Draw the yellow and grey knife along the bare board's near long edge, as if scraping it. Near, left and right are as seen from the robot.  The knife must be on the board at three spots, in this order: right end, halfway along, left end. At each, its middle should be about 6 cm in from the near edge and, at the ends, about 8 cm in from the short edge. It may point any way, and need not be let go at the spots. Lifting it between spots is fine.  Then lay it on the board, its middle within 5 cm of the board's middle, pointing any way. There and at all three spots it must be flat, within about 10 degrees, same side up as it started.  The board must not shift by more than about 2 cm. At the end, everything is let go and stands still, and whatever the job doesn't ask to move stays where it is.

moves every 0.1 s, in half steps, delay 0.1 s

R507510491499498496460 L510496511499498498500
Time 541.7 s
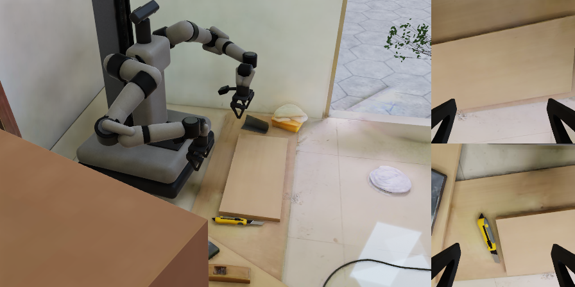C534 R485769605500600501533499594089e408709574 L529758686501600501537499593089e491699761

R516518479497494492460 L519492517499496496500
R527536469496492489471e508516506 L536486536497492492500
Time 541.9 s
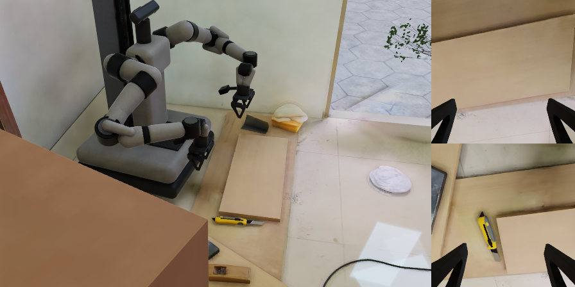C534 R486770604503600500532500595055e408711575 L531757688503600501535498594089e491698762

R535546462496490484491e510528511 L547484547495490491500e489446523
R544556450495486480500 L560482566495486487500e484438527
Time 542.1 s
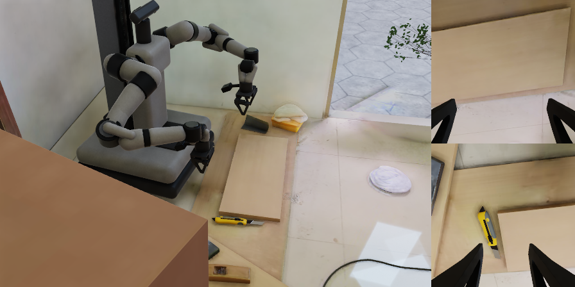C534 R488775601506600499530499595045e408713576 L535756691506600499532499595089e490695763

R554560444494484477500 L573474578496482484500
R551572452496484478500 L580470580496482482500
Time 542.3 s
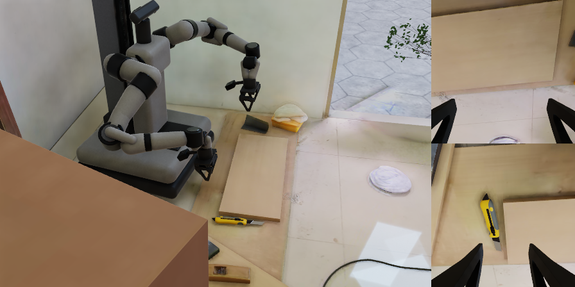C534 R495781593517598495523501597045e410723581 L544751700514599498525498597089e488688766

R549572459499484479500 L574480582497482486500
R549574465501488480500e514518516 L566484578498484488500
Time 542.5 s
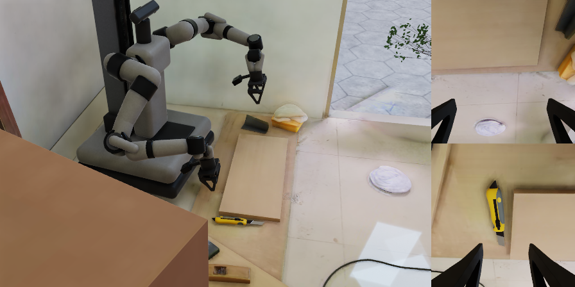C534 R499787589522597495519501598045e412731586 L551749706519598498520498598089e486685768

R550576463500486481500e512446457 L569480575495484487500
R538570450493488486500 L556486563496486489500
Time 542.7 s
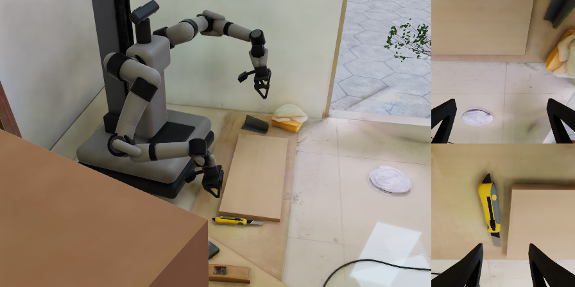C534 R505799589531595501513495599045e414732588 L560745715526596498513499599089e485682769

R527550444488494491500 L545492554497488492500
R522532473494498496500e527470482 L529496532496492495500
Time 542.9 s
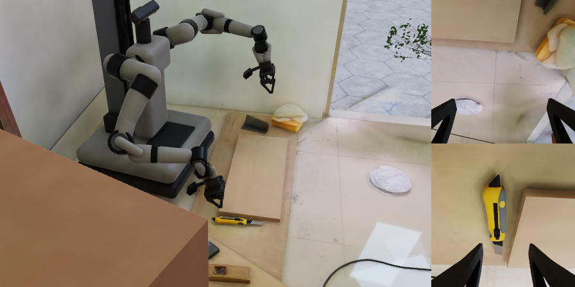C534 R507805582533594496511500599045e416729585 L566744721530595499508499600089e485681770

R516524496e526472484 L521498522497496497500
R511504490 L505504509
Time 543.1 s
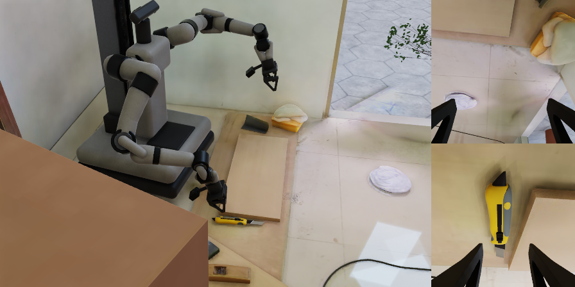C534 R508808585534594499509498600045e418727584 L568743724532595499506499600089e484681770

R509492478 L499506503
R504492488 L494508496
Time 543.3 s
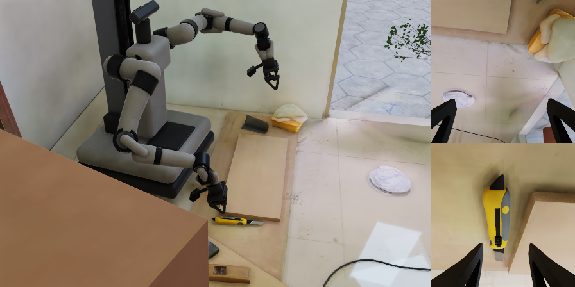C534 R508809584533594499510498599045e419726583 L569742725532595499506499600089e484681770

R503494490 L496506495
R501494491 L496506495
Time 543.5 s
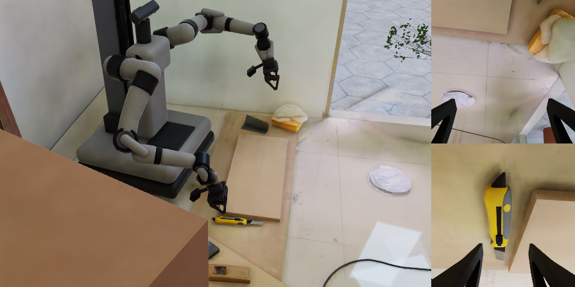C534 R508809584533594499510498599045e419726583 L569742725532595499506499600089e484681770

R504494492 L496506495
R502496493 L495506498
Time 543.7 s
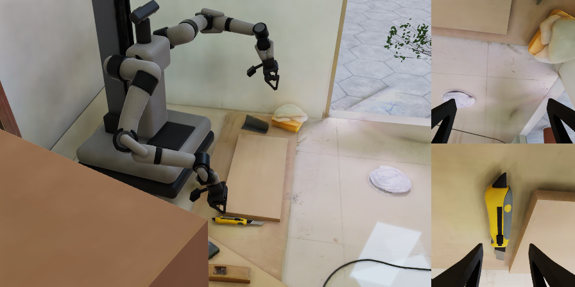C534 R508809583533594498510498599045e419726583 L569743725532595499506499600089e484681770

R502496493 L495506498
R502496493 L496506495
R502496495 L496506495
R502496495 L496504495
R502496495 L496504495
R502496495 L496506495
R502496495 L495506493
R502496495 L495506493
R502496495 L496506495
R502496495 L496506495
R501498497 L495504493
L496506495
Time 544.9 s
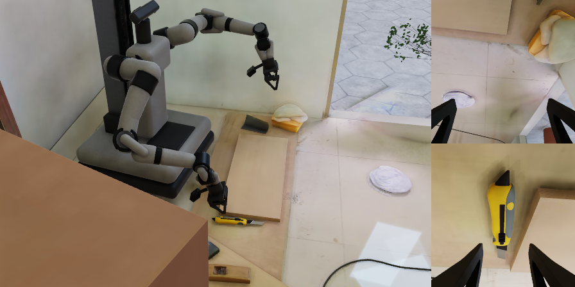C534 R509808583534594498510499600045e419726583 L569743725532595499506499600089e484681770

L496506495
L495506493
R504512499 L495506493
R508522497 L496504495
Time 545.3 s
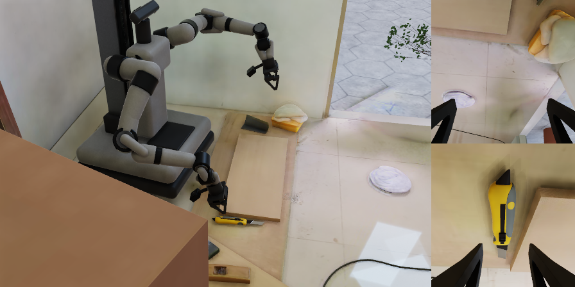C534 R509808582534594496510500599045e419726583 L569743725532595499506499600089e484681770

R511536496 L496506495
R513544508e537490502 L496506495
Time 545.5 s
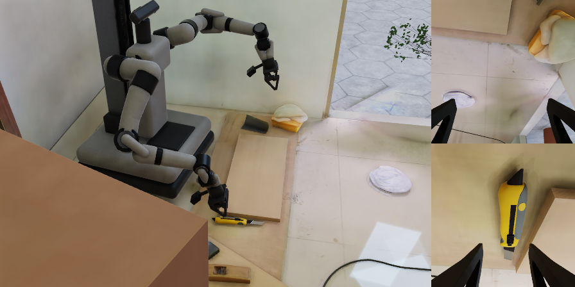C534 R510812580534594495511501599045e421726584 L569743725532595499506499600089e484681770

R511536507e535482496 L495506493
R513518500 L496506495
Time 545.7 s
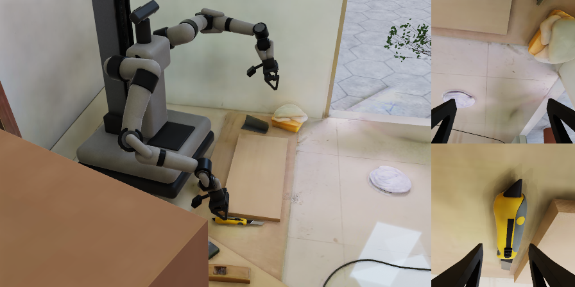C534 R509818581532595496510501599045e424725584 L569743725532595499506499600089e484681770

R516502496 L496506495
R509500507 L496506495
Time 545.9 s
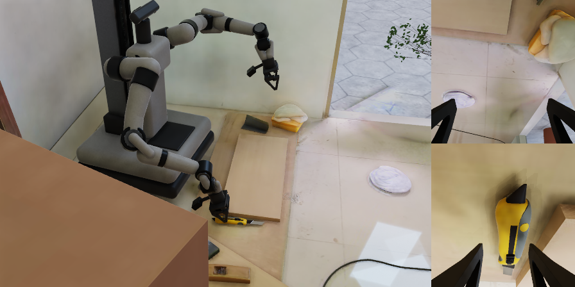C534 R512817580534594496510501599045e426724584 L569743725532595499506499600089e484681770

R498504507 L496504495
R498504505 L496504495
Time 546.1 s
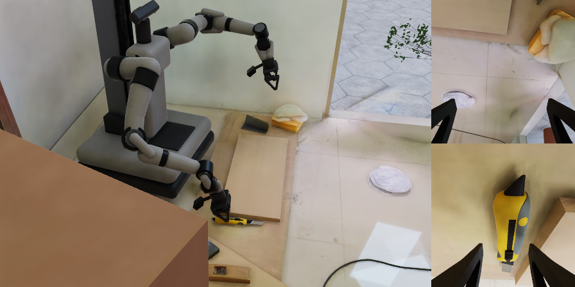C534 R512817580534594496510501599045e426725584 L568743725532595499506499600089e484681770

R499504504 L496504495
R498504505 L496504495
R498504505 L496504495
R499502504 L497504497
R499502504 L496504495
R498504505 L497504497
R498504505 L497504497
R499504504 L497504497
R498502505 L497502497
R498504505
R498504505 L497502497
R498504505 L497502497
R499502504 L499502496
R500502506 L499504498
R499502504
R498502505
R499502504
R499508504
R500512506
R501516508
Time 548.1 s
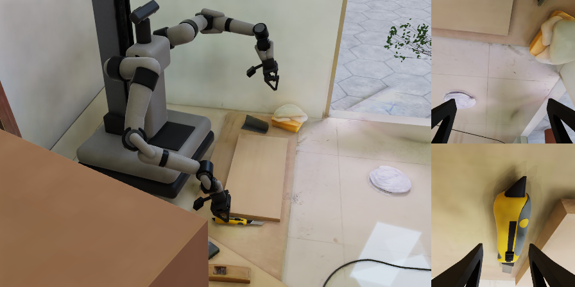C534 R512818580534594496511501599045e426725585 L568743725532595499506499600089e484682770

R501516510e520482495
R503516509e523476494
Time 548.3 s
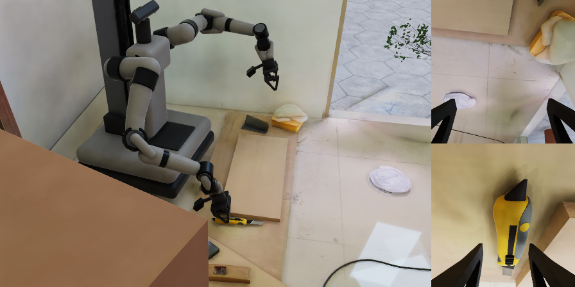C534 R512820582534594497510500600045e428724585 L568743725532595499506499600089e484682770

R506508500
R513502493
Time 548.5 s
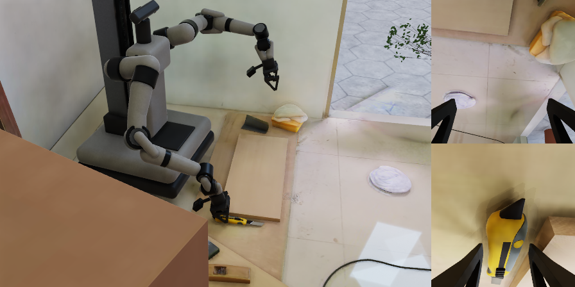C534 R511821583533594498509499600045e429723584 L568743725532595499506499600089e484682770

R505510502
R504508505e516486498
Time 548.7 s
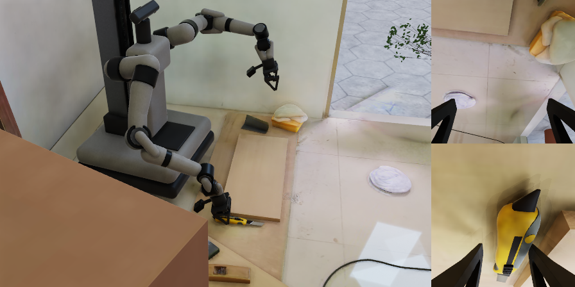C534 R512822581534594496510500599045e430723584 L568743725532595499506499600089e484682770

R502504506e513484495
R504496501
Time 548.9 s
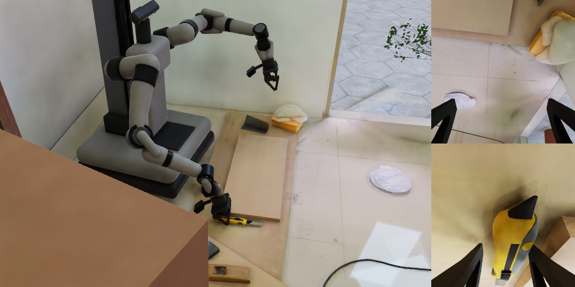C534 R512823582533594497510500600045e432722585 L568743725532595499506499600089e484682770

R507494495
hold
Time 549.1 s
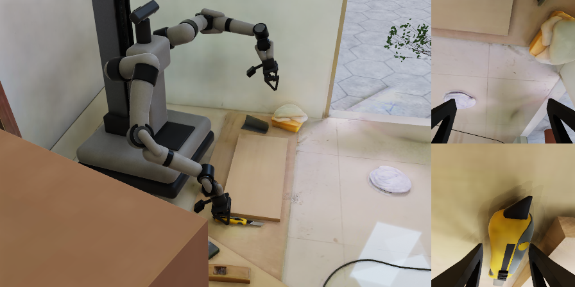C534 R513823582534594497509500600045e432721584 L568743725532595499506499600089e484682770

hold
hold
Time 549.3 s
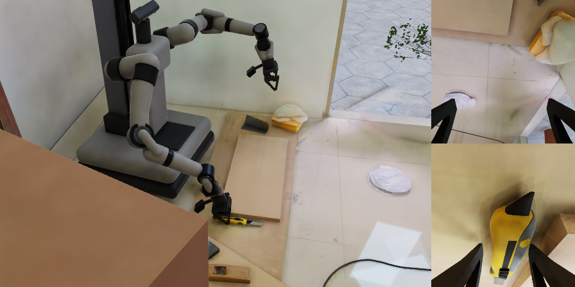C534 R513822582534594497509500600045e432721584 L568743725532595499506499600089e484682770

R498502501500502500460
R500500500500502500460
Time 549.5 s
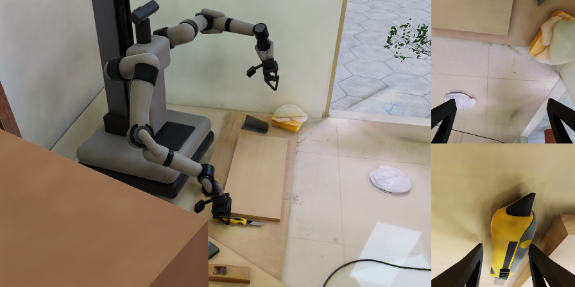C534 R513823582534594497510500600039e432721584 L568743725532595499506499600089e484682770

R501500502502500499469
R501502502502500499469
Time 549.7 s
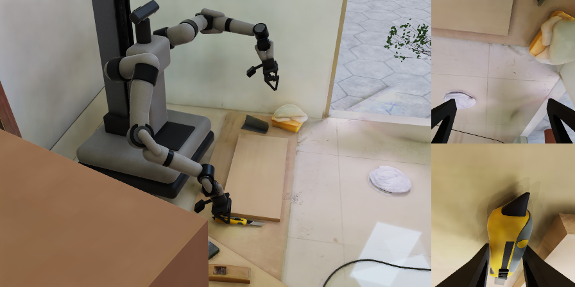C534 R513822582534594497510500599032e432721584 L568743725532595499506499600089e484682770

R500502500500500500469
R498500501
hold
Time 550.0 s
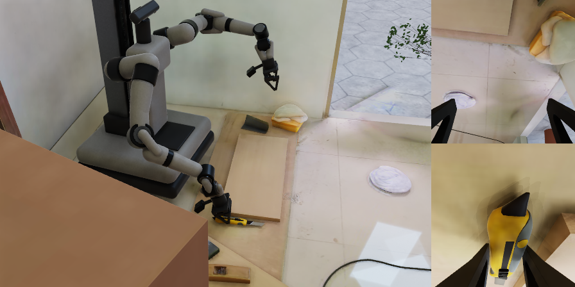C534 R513823582534594497510500599032e432721584 L568743725532595499506499600089e484682770

hold
R499502503
R498486505
R498468505
R496450525500496500490
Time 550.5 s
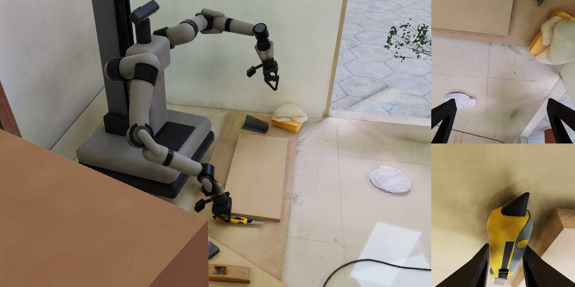C534 R513821583535594498510499599032e432720584 L568743725532595499506499600089e484682770

R494442536498492501490e489452474
R489466576499480503490e499466485
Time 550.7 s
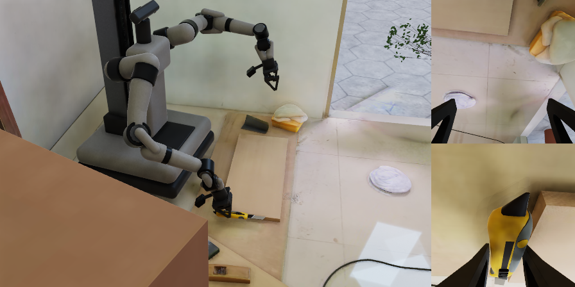C534 R513815586535594498509499600032e430717581 L568743725532595499506499600089e484682770

R494486596498472501490
R496504591497476499490
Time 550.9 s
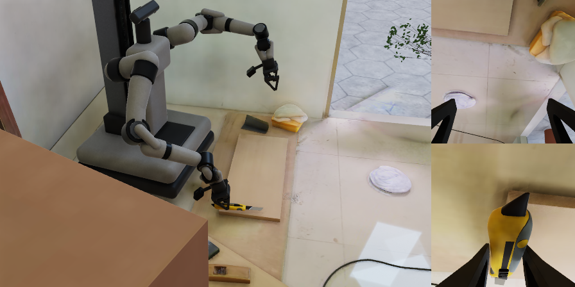C534 R512812596534594501499499600032e430714580 L568743725532595499506499600089e484682770

R494516585500482500490
R495522553500490500490
